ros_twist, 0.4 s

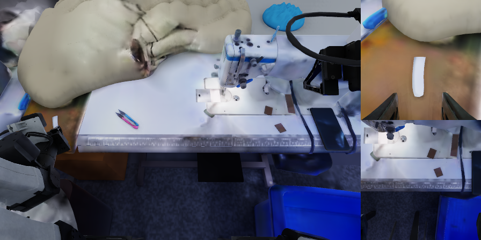R 275 -270 317, 45 2 -89, 2 -100 -1, 98. L 316 408 38, 82 37 -44, 42 -91 1, 41. Camera 48 2 571, 51 1 -86, 1 -100 0

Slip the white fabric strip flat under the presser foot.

right_twist: {linear: {x: 0.000, y: 0.000, z: 0.000}, angular: {x: 0.00, y: 0.00, z: 0.00}}
right_gripper: {position: 0.098}
left_twist: {linear: {x: 0.056, y: 0.032, z: -0.067}, angular: {x: -0.01, y: 0.01, z: 0.00}}
left_gripper: {position: 0.042}
